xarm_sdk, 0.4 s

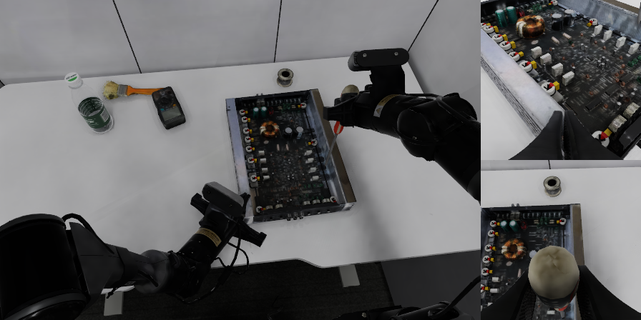R 368 -259 244, 71 8 -70, 7 -100 -4, 28. L 272 -61 62, 72 -53 -45, -60 -80 0, 0. Camera 16 -33 700, 48 -4 -87, -9 -100 0
right.set_servo_cartesian([368.1, -259.4, 244.2, -176.4, -45.8, 1.3])
right.set_gripper_position(241)
left.set_servo_cartesian([271.6, -61.4, 62.5, -179.5, -63.4, -37.1])
left.set_gripper_position(0)

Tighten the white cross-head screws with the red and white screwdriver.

right.set_servo_cartesian([339.3, -247.1, 246.0, -178.0, -47.6, 21.8])
right.set_gripper_position(0)
left.set_servo_cartesian([261.8, -50.6, 36.5, -177.8, -58.0, -39.1])
